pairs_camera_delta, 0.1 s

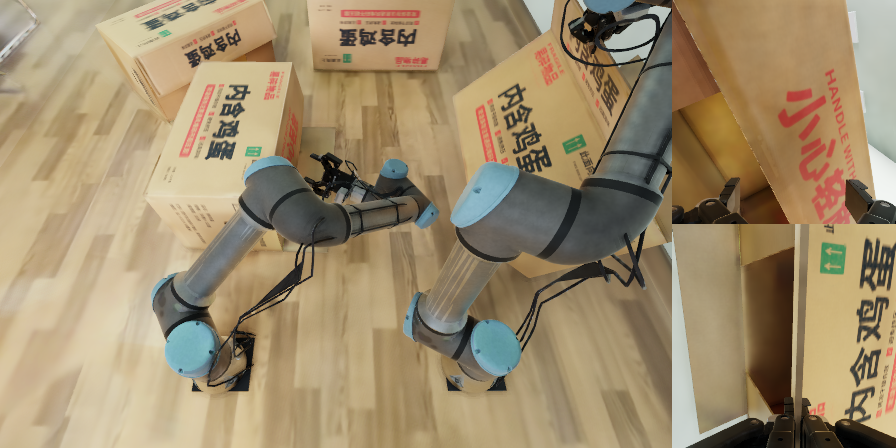R 576 -395 760, 39 31 87, -92 15 36, 5. L -95 -190 1139, -89 -45 12, 30 -75 -59, 87. Camera 1037, -2 -53 -85

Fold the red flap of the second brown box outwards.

R: position x=+2 y=-3 z=+1 rotation rx=+0.6 ry=+0.6 rz=-0.5 grip=-5 | L: position x=+2 y=+4 z=+20 rotation rx=-1.5 ry=-0.5 rz=+4.6 grip=+1
